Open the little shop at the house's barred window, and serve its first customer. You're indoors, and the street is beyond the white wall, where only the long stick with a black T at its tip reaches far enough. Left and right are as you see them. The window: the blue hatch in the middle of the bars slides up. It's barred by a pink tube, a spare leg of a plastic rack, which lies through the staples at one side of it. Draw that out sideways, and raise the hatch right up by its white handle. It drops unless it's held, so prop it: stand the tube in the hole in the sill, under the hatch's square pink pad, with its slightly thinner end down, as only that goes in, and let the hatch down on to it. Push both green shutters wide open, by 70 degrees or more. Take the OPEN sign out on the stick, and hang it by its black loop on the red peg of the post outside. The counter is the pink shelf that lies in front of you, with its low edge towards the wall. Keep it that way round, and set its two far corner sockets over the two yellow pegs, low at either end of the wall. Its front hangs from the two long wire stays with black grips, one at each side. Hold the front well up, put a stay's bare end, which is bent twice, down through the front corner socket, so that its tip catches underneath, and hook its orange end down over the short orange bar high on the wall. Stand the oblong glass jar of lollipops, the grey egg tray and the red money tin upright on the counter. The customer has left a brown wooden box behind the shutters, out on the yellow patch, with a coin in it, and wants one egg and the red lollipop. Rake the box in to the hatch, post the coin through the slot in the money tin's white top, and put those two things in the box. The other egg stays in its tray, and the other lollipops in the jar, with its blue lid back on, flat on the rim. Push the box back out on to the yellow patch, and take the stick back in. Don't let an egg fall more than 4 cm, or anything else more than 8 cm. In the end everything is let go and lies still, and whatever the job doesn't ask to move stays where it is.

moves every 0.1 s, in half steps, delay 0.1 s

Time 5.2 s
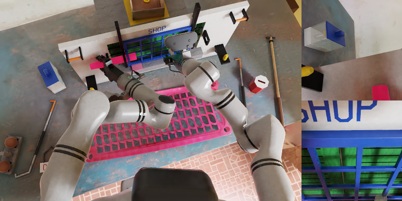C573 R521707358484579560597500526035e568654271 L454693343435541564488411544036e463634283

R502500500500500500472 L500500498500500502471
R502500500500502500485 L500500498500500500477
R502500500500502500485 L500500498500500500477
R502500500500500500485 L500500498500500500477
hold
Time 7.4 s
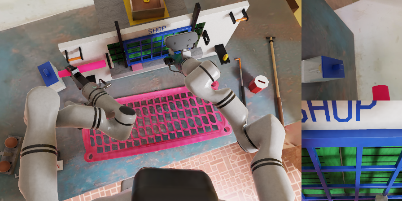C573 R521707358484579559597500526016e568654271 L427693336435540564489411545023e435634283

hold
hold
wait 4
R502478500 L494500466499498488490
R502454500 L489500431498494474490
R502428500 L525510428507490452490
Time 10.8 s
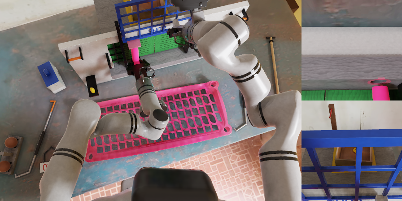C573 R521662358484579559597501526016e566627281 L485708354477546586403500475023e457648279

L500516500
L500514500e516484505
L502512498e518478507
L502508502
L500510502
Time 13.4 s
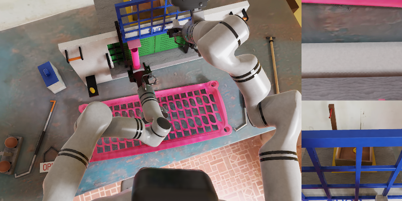C573 R521662358484579559597501526016e566628281 L487714348478547585403499475047e460647278

R502538502 L428508415477476482500
R502544502 L406524417472472478500
R502536502 L396528418470468478500
R502526502 L396530416470470478500
R502516502 L398530416470470478500
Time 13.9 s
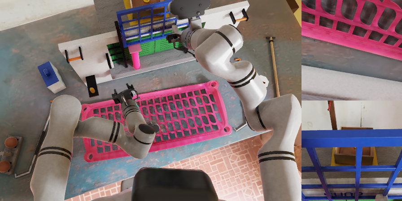C573 R521670358483579559597501526016e567633280 L469718325473570566411509455047e442645280

R502510502 L394532416468468478500
R502504502 L398532416470468476500
L396530414472468476500e374494437
L396528412472468478500e379488423
L394528410471466480500
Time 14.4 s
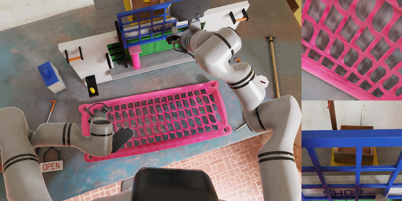C573 R521671358483579559597501526016e567634280 L446726303477590538428511431047e413643270

L396524410473464480500
L398520408475462480500
L396514408479458482500
L394510408481456485500
L394500408485450491500
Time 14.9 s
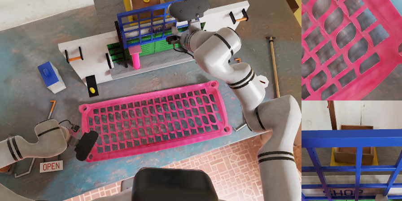C573 R521671358484579559597501526016e567634280 L422731281488599511455505411047e391633246

L395492406490446495500e468446393
L399484406494444500500e480442394
L399480400496440502500
L423482424498452502500
L442486442498466504500
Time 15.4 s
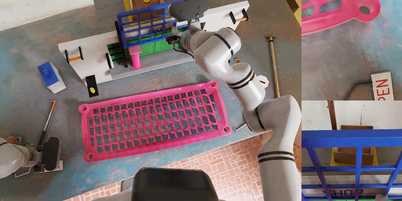C573 R521671358484579559597501526016e567634280 L399729259490599500501500400047e384618223

L470494474500482502500
L487498489
hold
hold
hold
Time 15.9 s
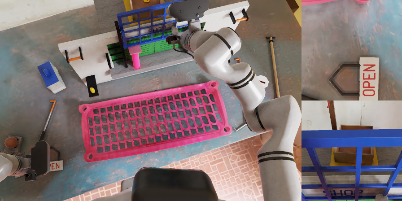C573 R521671358484579559597501526016e567634280 L393727253489599498512500401047e384613217

R502500502502500500521
R502500502502500500521
R500500500500500500518
R492500497
R492498497
R490498497
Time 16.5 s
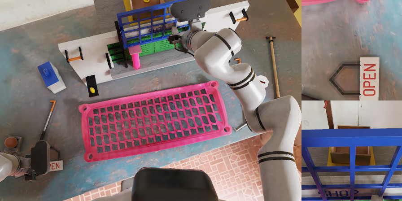C573 R522672358485579560597500525036e568634280 L393727254489599498512500401047e384613217

R490498497
R490498495
R490498495
R495480480
R501460464
R534482442494488506500
R564514426487480509500
R592546420483480511500
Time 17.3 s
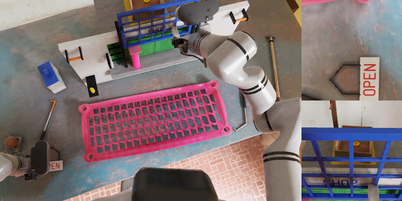C573 R527667350481579557595501530036e574635278 L393727254489599498512500401047e384613217

R588552424485476513500
R590556424483476513500
R590554424483478515500
R591554428487484513500
R593556431489488511500
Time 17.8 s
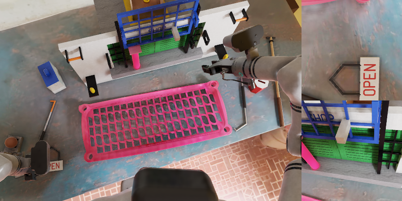C573 R551681332464583542587514548036e597647263 L393727254489599498512500401047e384613217

R593556437495494508500
R594556443497500508500
R594556449502504506500
R596556453504510504500
R595558457508514503500
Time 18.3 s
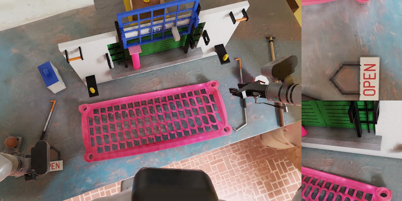C573 R577696318460583539585517550036e609656242 L393727254489599498512500401047e384613217

R595560461510518503500
R597560465512522501500
R600562469514526499500
R602564471516530497500
R602564471518532497500
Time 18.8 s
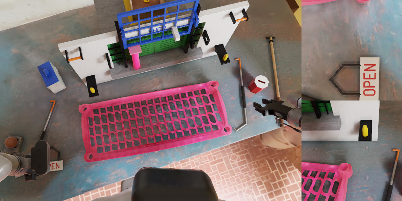C573 R601709310469579552592511538036e609663222 L393727254489599498512500401047e384613217

R602562473518534497500
R604564475518534497500
R602562477520534497500
R600560479522534500500
R575544485518526499500
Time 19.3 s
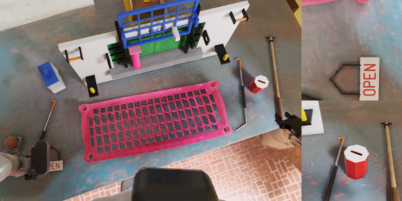C573 R632728302493570571600500509036e599671208 L393727254489599498512500401047e384613217

R553530492512520501500
R524508504508510503500
R503496510506504502500
R497488514506500502500
R497490510
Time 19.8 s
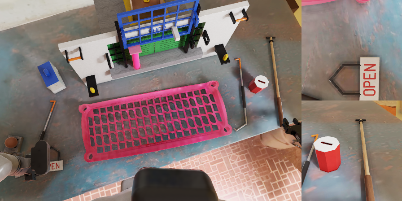C573 R641735299502566575600499498036e597673208 L393727254489599498512500401047e384613217

R499490510
R497490510
R497490510
R497490510
R497490510
R497490510
R499492508
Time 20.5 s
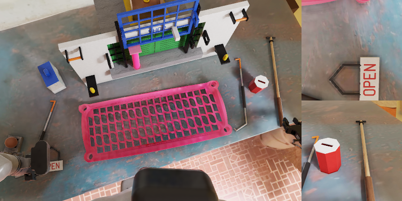C573 R641734300501565576600500498036e597673208 L393727254489599498512500401047e384613217

R500494506
R500496504
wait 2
R498514522 L510520503500502500508
R497530540 L518540505500502500508
R496542554500502500500 L532562506500502498506
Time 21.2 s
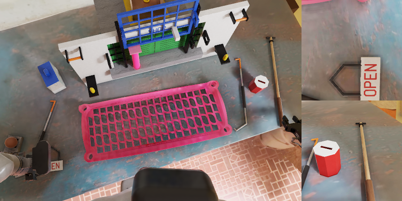C573 R641735303502564577600500498036e597673211 L394730254488599498512500401052e384616218

R494546558 L535572509
R494540550 L528568506
R497530540 L514556505
R504516528 L504538502
R501512520 L506528502
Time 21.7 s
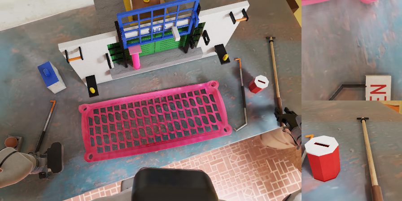C573 R640745314502565576600500498036e598672223 L398744255489599498511500401055e385631220

R503506510 L504514502
R502502504 L504506502
L504502502
L504502500
L504502500
L504502500
L504502500
L504502500
L504502500
hold
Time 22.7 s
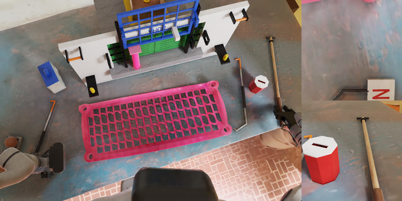C573 R640746316502564576600500497036e599671226 L398747255489599499511500401055e385634220

hold
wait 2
L500504500
L500506500
L500508500
L500508500
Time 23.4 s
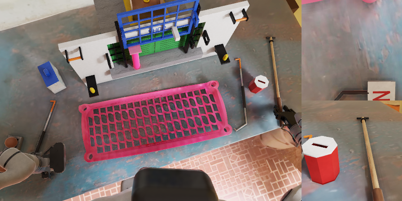C573 R641746316502564576600500497036e599671226 L398748255489599499511500401056e386634220

L500508500
L500508500
L500500500
hold
L500498500
L500496500
hold
R500500500500500500464 L498498498500500500460
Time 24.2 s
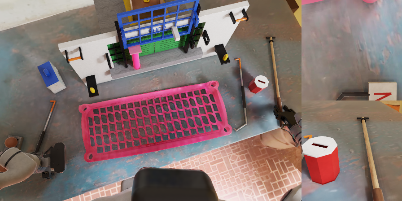C573 R641746316502564576600500497036e599671226 L399748255489599499511500401057e386635220

R500500500500500500464 L496498498500498500460
R500500500500500500476 L496498498500498500460
R500500500500500500485 L498498500500500500463
R500500500500500500485 L498498500500500500463
R500500500500500500485 L498498500500500500463
